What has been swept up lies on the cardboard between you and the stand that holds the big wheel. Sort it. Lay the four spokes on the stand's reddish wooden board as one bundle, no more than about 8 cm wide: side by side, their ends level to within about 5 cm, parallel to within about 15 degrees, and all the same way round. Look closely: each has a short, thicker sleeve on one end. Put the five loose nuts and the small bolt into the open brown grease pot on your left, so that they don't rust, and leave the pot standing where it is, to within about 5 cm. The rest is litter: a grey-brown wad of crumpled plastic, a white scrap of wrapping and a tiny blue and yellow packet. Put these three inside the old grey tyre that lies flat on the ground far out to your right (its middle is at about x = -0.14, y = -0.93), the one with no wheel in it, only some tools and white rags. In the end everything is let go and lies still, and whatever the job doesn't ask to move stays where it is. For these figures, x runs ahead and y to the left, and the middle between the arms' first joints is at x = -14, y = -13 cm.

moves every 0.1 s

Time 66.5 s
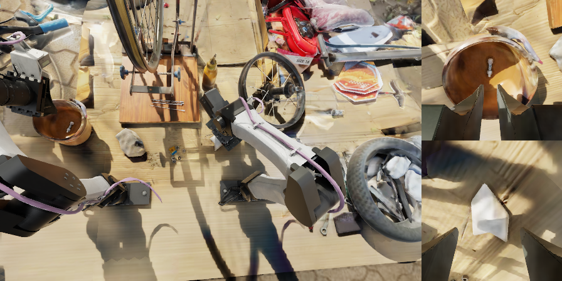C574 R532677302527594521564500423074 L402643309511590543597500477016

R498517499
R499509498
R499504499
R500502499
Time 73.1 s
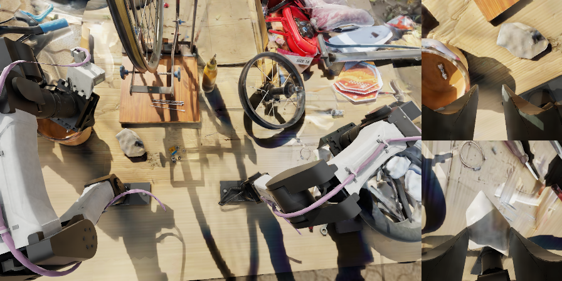C574 R612646280530595499538487409048 L432635300518590539587504450028

R576491475503495500490 L563523454493517503500
R577494476504496500490 L556535452491516503500
R578500479505497500490 L548550454490513504500
R578504480506498500490 L544557459491511505500
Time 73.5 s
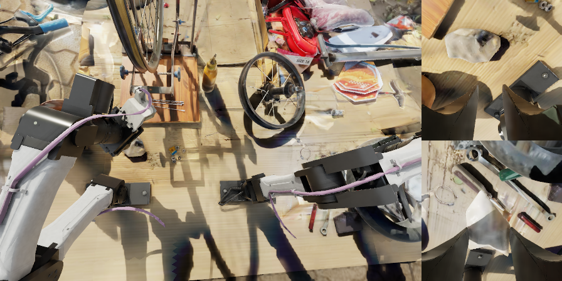C574 R639642271532595501536489407048 L456643286527593527567502426028

R578512484507500500490 L545561468491507508500
R577518486507501500490 L547560476492504510500
R574528491507502500490 L552554488492500512500
R573534494507503500490 L554551496492499514500
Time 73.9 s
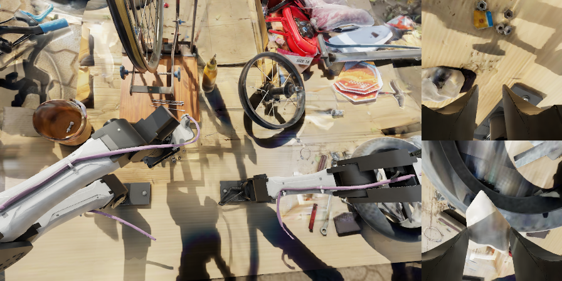C574 R670645265535593506532494405048 L479663280523597512552499415028

R561543497506504501490 L549544503494498513500
R551550499505504502490 L546533509497499510500
R528564501504502504490 L535519511501499504500
R513575502503502506490 L522512508
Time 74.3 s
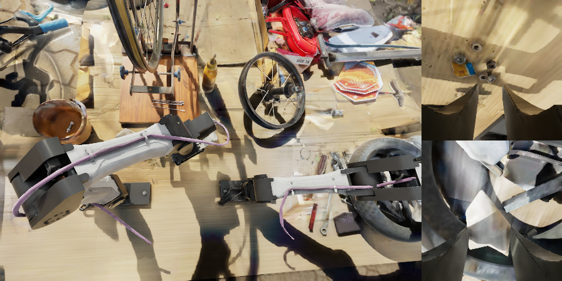C574 R687659264538592507530496405048 L493675282512599506552498414028

R500577502503502508490 L508506503
R496576502502502509490 L505502503
R495563502502502508490 L503501502
R493551501502502507490 L503501502
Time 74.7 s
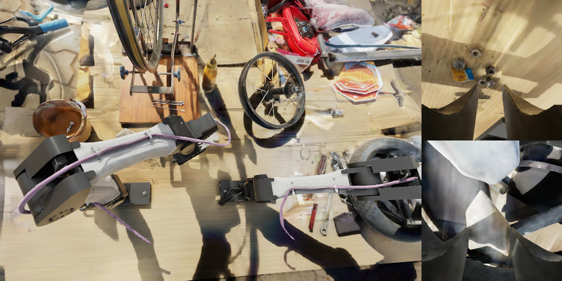C574 R688675264535593507530496405048 L494676282512599506552499415028

R493536501502501506514 L503501502
R493527501502501506511 L503501502
R493524501502501506508
R493524501502501505500
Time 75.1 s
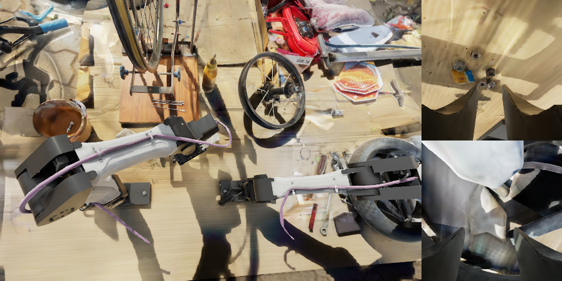C574 R688678264535593507530496405059 L495676283512599508552500415028

R493523501502501505500
R493523501502501505500
R497500501502501502500
R502475501502501498500
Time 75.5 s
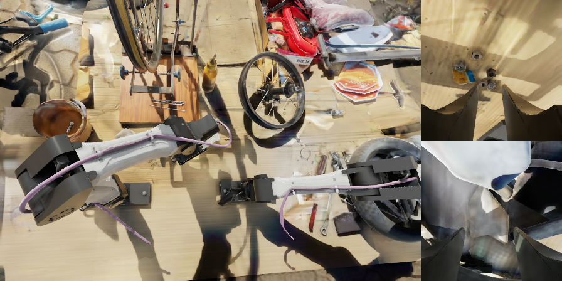C574 R686680264532594508530498404059 L495676283512599508553501415028

R500446501502501496500
R502423501502501492500
R500426501502501492500
R497435501501501493500
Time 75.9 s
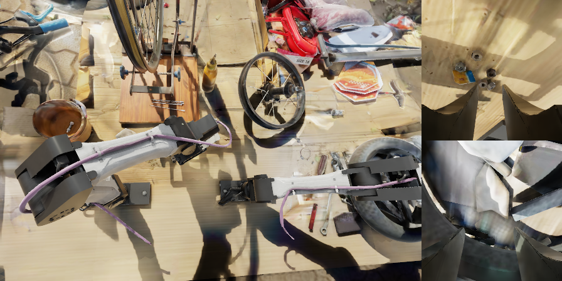C574 R683668264528596509529500404059 L495676283512599508552501415028

R499450501501501493500
R503462501501501493500
R504469501501501493500
R504472501501500493500
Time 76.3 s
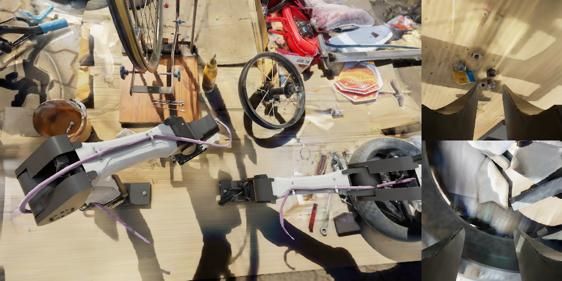C574 R683663264529595509529500404059 L495676283512599508552501415028

R503475501501500494500
R503475501501500494500
R503476500500500494500
R502480500500500495500
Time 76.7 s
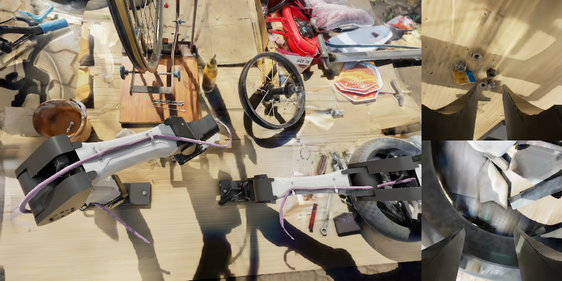C574 R684659265532594510529500404059 L495676283512599508552501415028

R501487500500500497500
R500496500
R499503500
R499504500
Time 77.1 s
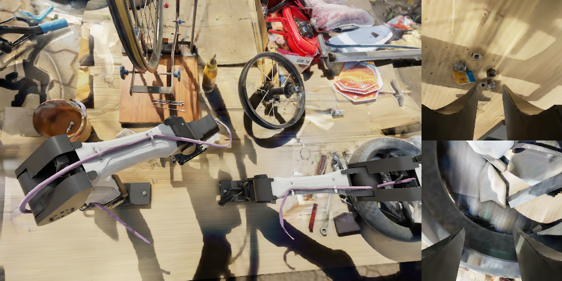C574 R684656265535593510529500404059 L495676283512599508552501415028

R499504500
R499505500
R500504500
R500504500
R500504500
R500504500
R500504500
R500504500 L499505499
R500504500 L498509499
R500504500 L496511497
R500504500 L492513495498500503500
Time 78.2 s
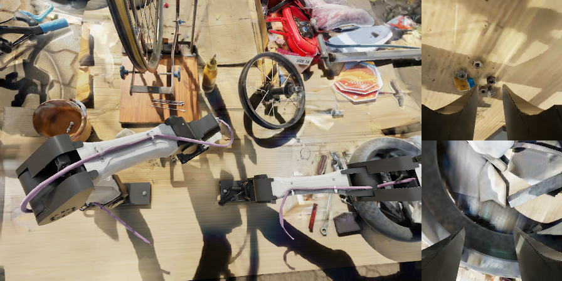C574 R684656265534593510529500404059 L497677284515598510552501415028

R500504500 L489513493497500504500
R500503500 L488512493497500504500
R500503500 L488510493498500504500
R500503500 L489509493498500504500
R500503500 L488509493498500504500
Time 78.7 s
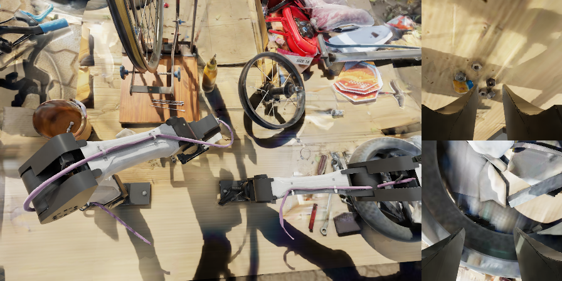C574 R684656265534593510529500404059 L497678284514598510552501415028

R500503500 L488508494498500504500
R500503500 L491506495498500503500
R500503500 L495503497
L497506498
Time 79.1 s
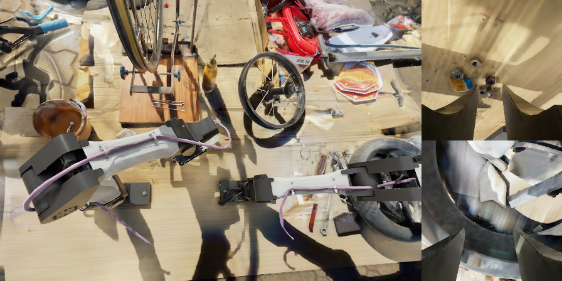C574 R684657265534594510529500404059 L495680283512599508552501415028

L498509499
L499510500
L499510500
L500506500
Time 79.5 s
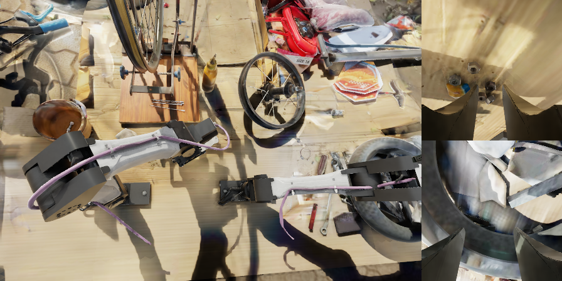C574 R684657265534594510529500404059 L494683282511599508552501415028

L500503500
L500500501500500499472
L500500501500500500472
L500500500500500500489
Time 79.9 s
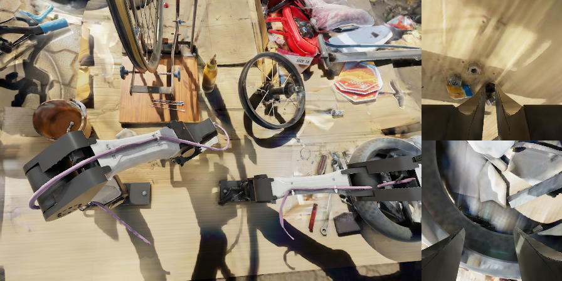C574 R684657265534594510529500404059 L494683283511599508552501415011

L500500500500500500490
L501500500500500499490
L500500500500500500490
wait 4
R492499503499499500529 L504492502502500496490
R485498506499497500529 L507483504504500492490
R465492514497492500517 L509476505505500491490
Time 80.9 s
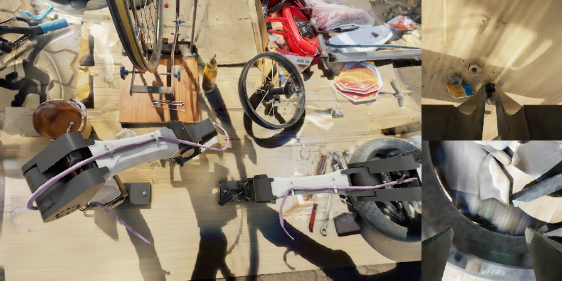C574 R680663264528596509529501404087 L494682283513599509552501415011

R452475523495488497500 L511469507505500491490
R439462533493483494500 L490470500501499497490
R421465543494478499500 L473469494498498502490
R416477548495475502500 L458464494501496497490
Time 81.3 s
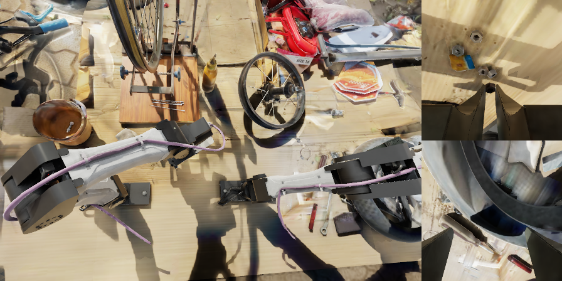C574 R660657274528596508543494410087 L487675280510599508553501415011

R422485537493477501500 L448463497504494491490
R424488528493479500500 L442455501507494488490
R425487525492480499500 L443448504509494487490
R424489523493480499500 L448443510510494489490
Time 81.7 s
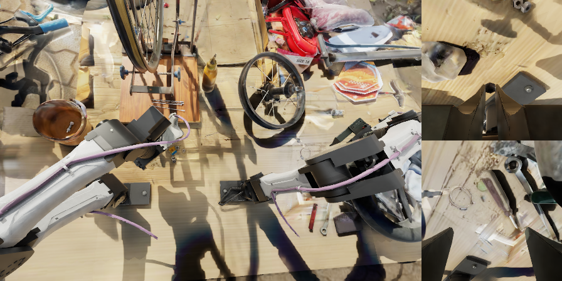C574 R632655285522597507564492423087 L465661277516598514565500424011

R424493520493481499500 L451438514510495491490
R423499516493482500500 L458433525511494493490
R423502513494483500500 L460432531512493495490
R422505510495484501500 L457442538512490497490
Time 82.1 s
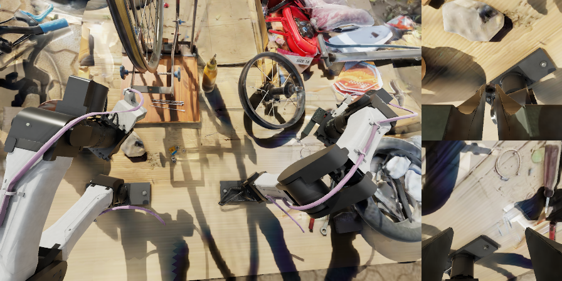C574 R605656291517598505581489442087 L448641283516596525579502439011

R422507507495485501500 L451453541511488498490
R423510504496486502500 L442473541508487499490
R424513501497487502500 L436486540507487499490
R424516497498488502500 L432498538506488499490
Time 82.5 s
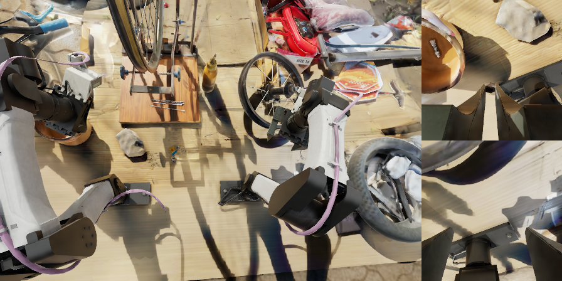C574 R578661293512599502592489463087 L426636295510595530592503460011

R423517494499488502500 L431503538507488499490
R423517490500489503500 L437511533506490499490
R423518489501490504500 L443515529506490499490
R422518487502490506500 L463529517503494498490
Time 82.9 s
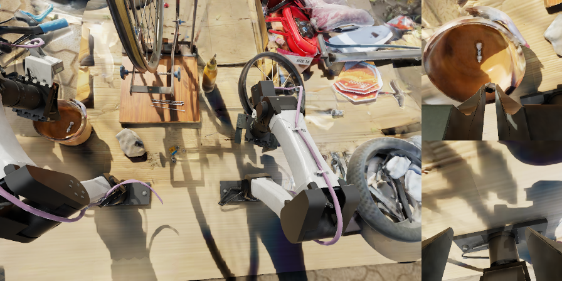C574 R552667290510599501598490485087 L405644305506594533597502475011

R421518487503490507500 L480540508501497497490
R420517485502490507500 L496546499500500497490
R421518482501491507500 L501545496499500497490
R421516482501490507500 L501531497
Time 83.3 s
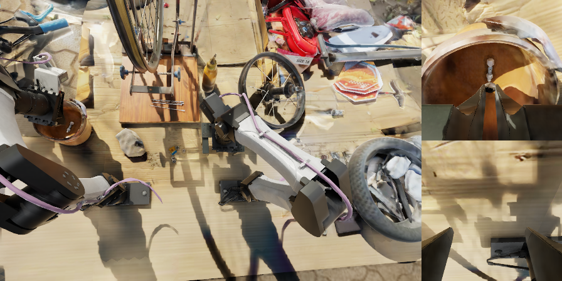C574 R526674285504600506600496506087 L402659306507594532597501477011

R421512484502489507500 L500520499
R418505490504487507500 L499508500502500498514
R413498498507486508500 L499502500502500499507
R413492505508484508500 L495484505504500500500
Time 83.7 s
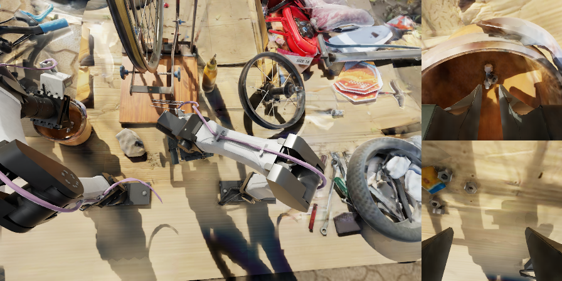C574 R499678280498600508597500524087 L402663305508595531597500477019

R415489509509483508500 L492469509506500502500
R417485518511481507500 L492448510506500502500
R419481524513479506500 L491433510507500503500
R422477531515478504500 L495446506505500502500
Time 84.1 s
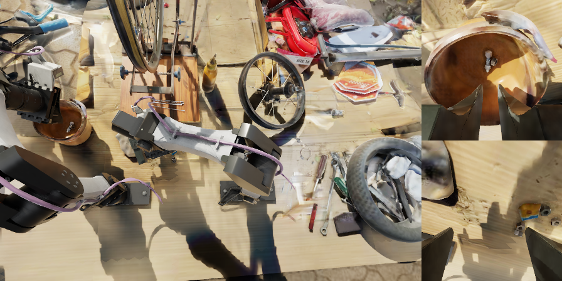C574 R471676284488598514591505542087 L402650306508595531597500477018

R427474534515476503500 L498464502503500500500
R438479533514478502500 L500481500
R447484530513480501500 L498487502503500500500
R467491520510485500500 L496489504504500500500
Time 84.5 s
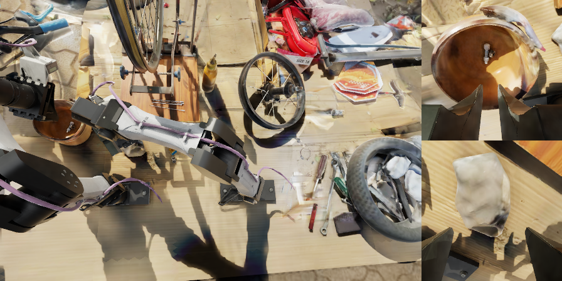C574 R450671294482596521581502558087 L402646305509595530597499477018

R480496511508489500500 L496489504504500500500
R491495505506493500500 L496489504504500500500
R493493503505495500500 L496489505504500501500
R493492503504496501500 L497492504503501501500
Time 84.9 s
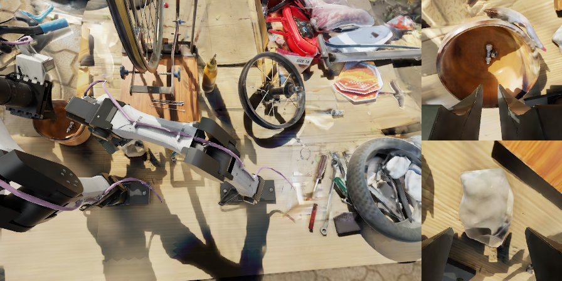C574 R448672295482596523578500563087 L402644306508594532597499477018

R493493502504497501500 L499495502
R494493501503497501500 L499497500
R494493501503497501500
R496494501503498501500
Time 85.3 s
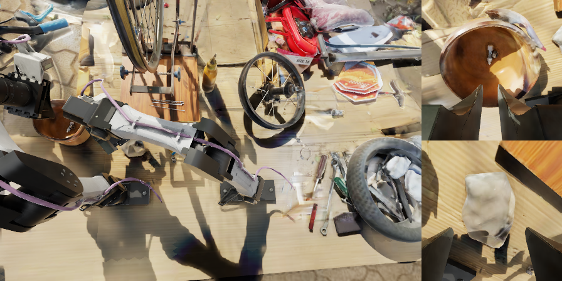C574 R447671295480595524577499564087 L401643306508594533597500476018

R498497501
R500498501
hold
hold
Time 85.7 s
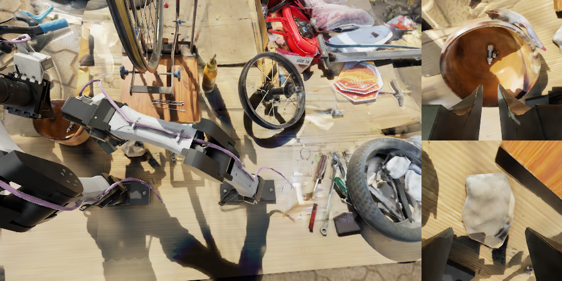C574 R447671296481595525576498565087 L401643306508594533597500476018

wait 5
R500501498
R500504497
R501509496
R504514494499501499500
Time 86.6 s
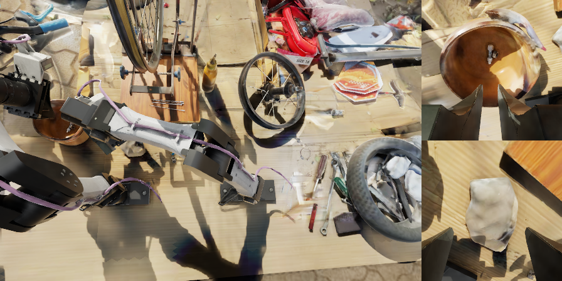C574 R445672296478594526576499565087 L401643306508594533597500476018

R507520494499502498500
R507524494499502498500
R507525495499502498500
R507524496499502497500
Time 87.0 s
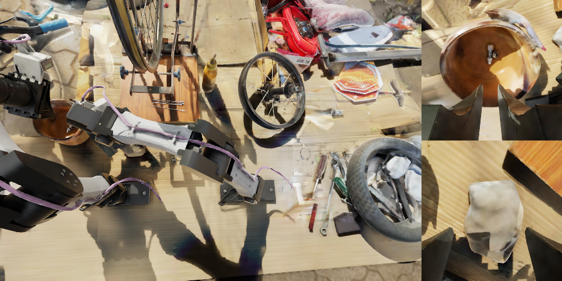C574 R445677295478594527576500565087 L401643306508594533597500476018

R507522496498502497500
R507522496498502497500
R508521496498502496500
R509520496498502496500
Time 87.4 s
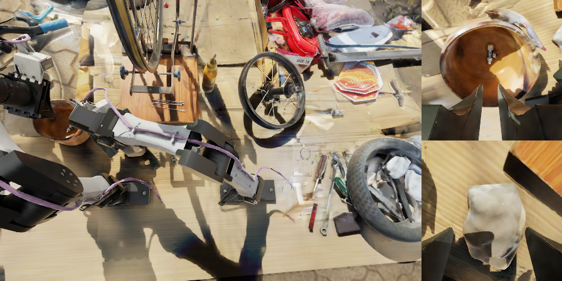C574 R445679295477594527576500565087 L401643306508594533597500476018

R508518496498501496500
R509517496498501496500
R508515496498501496500
R508515496498501496500
R508515496498501496500
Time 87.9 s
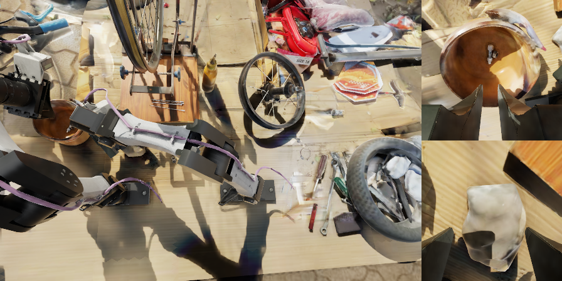C574 R445680295477594527576500565087 L401643306508594533597500476018

R508515496498501496500
R507513496498501497500
R504508498
R501504499
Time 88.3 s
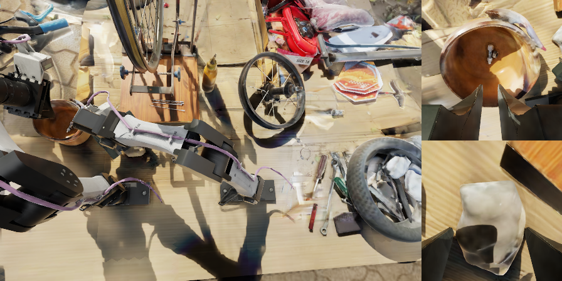C574 R446682294480594526577498564087 L401643306508594533597500476018

R501504499
R501503499
R501504499
R501503499
R501503499
R501504499
R501503499
R501503499
R501503499
R501503498499500499470
R502504498499500499470
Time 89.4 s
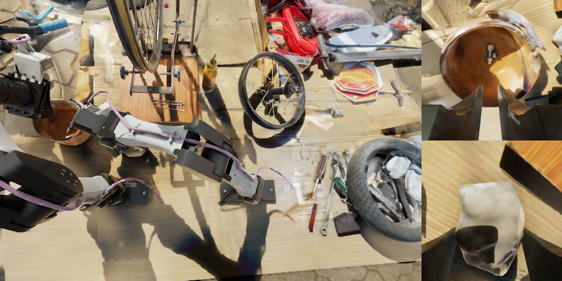C574 R446682295480594527577499564073 L401643306508594533597500476018

R502503498499500499482
R502503498499500499487
R502503498499500499487
R502503498499500499487
R500492499500500502490
R497481500501500504490
R496473501502500505490
R493464502502500506490
R493465501500500503490
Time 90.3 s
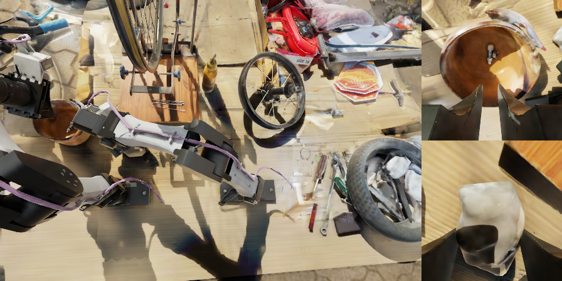C574 R448682294482595526577497563070 L401643306508594533597500476018

R492466502500500500490
R484468506501499504490
R485477506502499505490
R489482504502499504490
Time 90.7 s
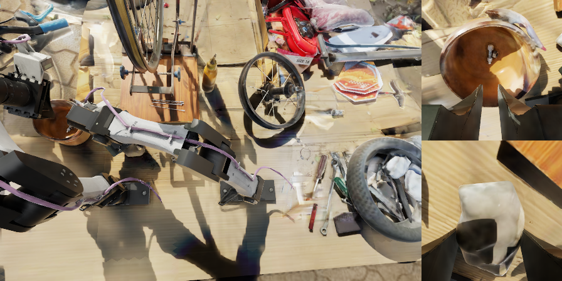C574 R447679294485596524577496563070 L401643306508594533597500476018

R490481504502499505490
R489479504502499506490
R489479504502499506490
R490481504502499505490
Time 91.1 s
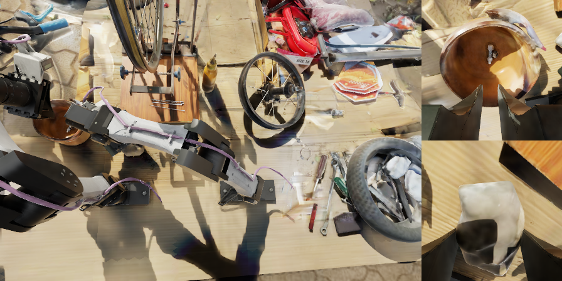C574 R446677294483595525577497563070 L401643306508594533597500476018

R494485503502499504490
R498489502
R500492501
R500492501
R500492501
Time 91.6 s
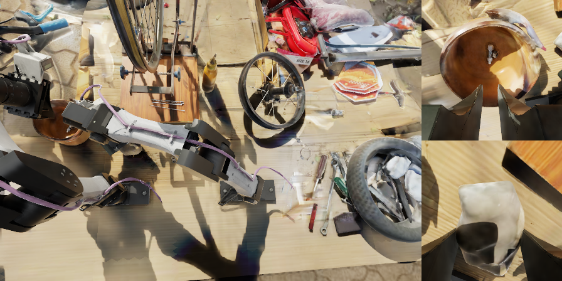C574 R445676295482595525577498563070 L401643306508594533597500476018

R500493501
R500495500
hold
R501502500
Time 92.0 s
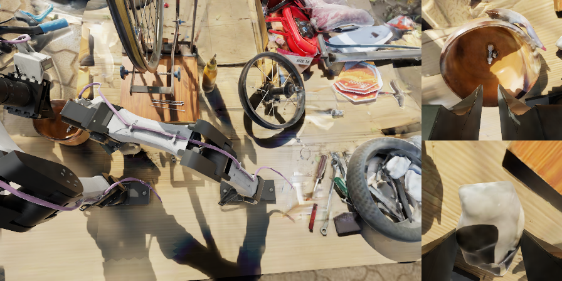C574 R445674295480595526577499564070 L401643306508594533597500476018

R501503500
R501503500
R501503500
R501503500
R501502500
R501502500
R501502500
R501502500
R508503497499502499490
R516503494497504499490
R535501485494509499490
R549496479492515500490
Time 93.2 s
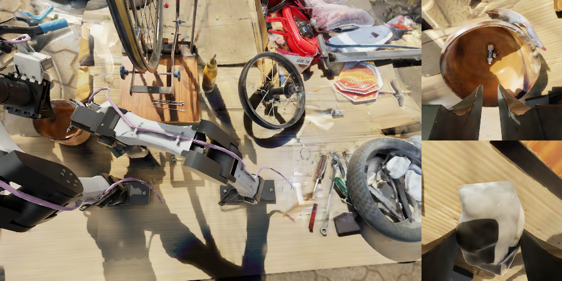C574 R453676291485596523579498562070 L401643306508594533597500476018

R562492475490520501490
R567492474489523502490
R572492478488525500490
R573492480488525499490
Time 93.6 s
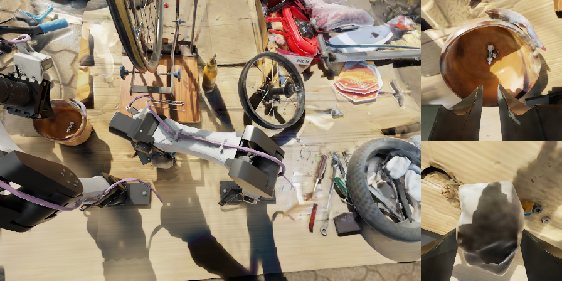C574 R478673283490598516589502545070 L401643306508594533597500476018

R574489484488525498490 L508498497500502500511
R576487486489524497490 L515496494500504500511
R574482491490523497490 L534492484500511501507
R573480494491522497490 L553490476499518502500
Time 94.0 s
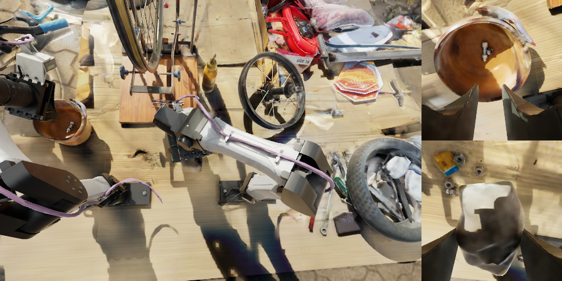C574 R505667281498600509598501521070 L407640303509594533596501471028

R571477499492521497490 L569492468498525502500
R571475502493519497490 L573495465497528502500
R569469509496516497490 L573504465496531500500
R568464514499513498490 L572512465495532499500
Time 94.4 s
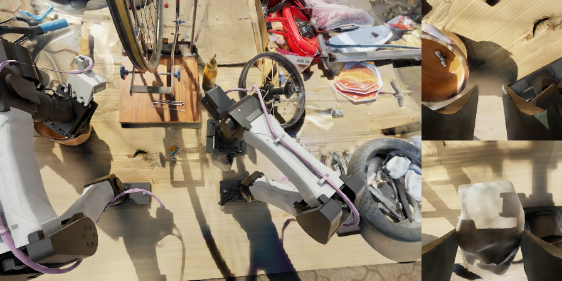C574 R531657282503600501600497493070 L433635293517594529580504440028

R568462516501511497490 L571527469494532498500
R570460517503509496490 L570536472493531498500
R574463512502508494490 L567547479492527500500
R579464510501507492490 L564552483492524502500
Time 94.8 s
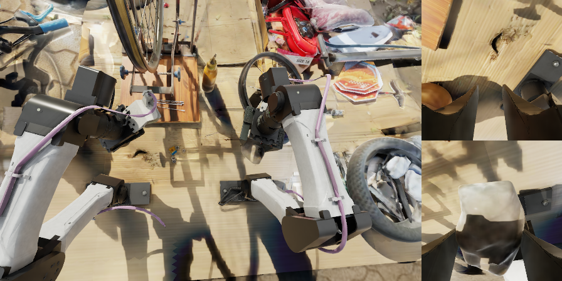C574 R554645287506600502596495472070 L459645288529594518547503412028

R582466506501507491490 L562555488492519506500
R584468502500507490490 L561556491492515509500
R584472495499507490490 L560556494493512513500
R584474491499507491490 L558554495494511515500
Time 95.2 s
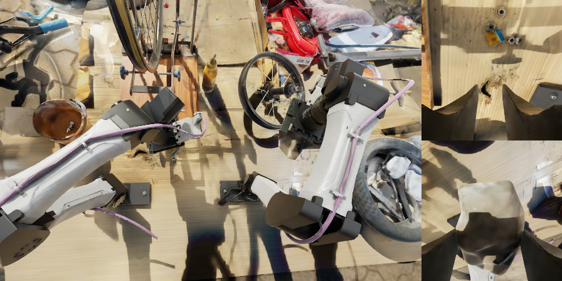C574 R581635288515599505589489455070 L483661288527596507523501403028

R584478485499508492490 L549550497496509515500
R584481482500508493490 L545542502499507512500
R584487478502509493490 L532528505501504507500
R583492476503509494490 L520520503501502505500
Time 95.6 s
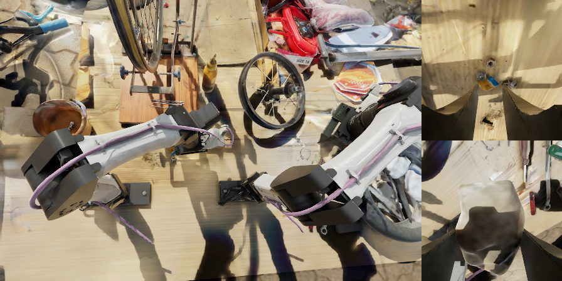C574 R609629282525597504578483440070 L497674289516599501513499401028

R580499472504510495490 L508511501501500503500
R578504471505510496490 L505507500
R575510469507511497490 L504505499
R575513469508511498490 L503505499
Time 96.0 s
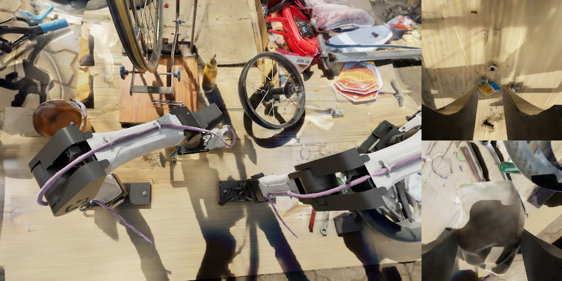C574 R635631271532595504565481427070 L498675289515599502514500401028

R573518468509512498490 L503505498
R573522469510512498490 L503505498
R571526468511513498490 L502504498
R571528467511513498490 L501503499
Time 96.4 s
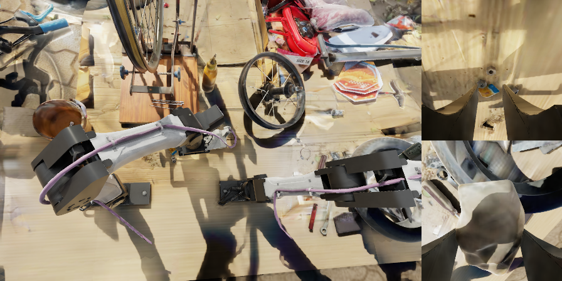C574 R660637259537593506552485416070 L499676289514599502513500401028

R569532467511514498490
R569534467511515498490
R565537469512515498490
R562540471512515499490
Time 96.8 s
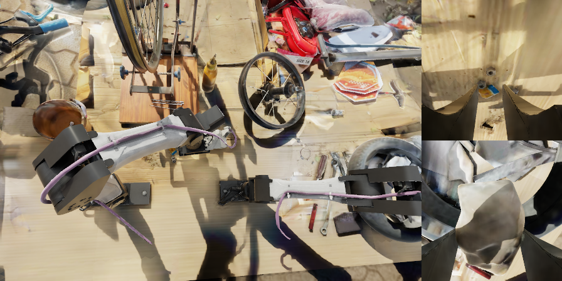C574 R683647248541591508538491408070 L499676289514599502514500401028

R545554479510513502490
R530567487509510505490
R516568496507506505490
R509567500506504505490
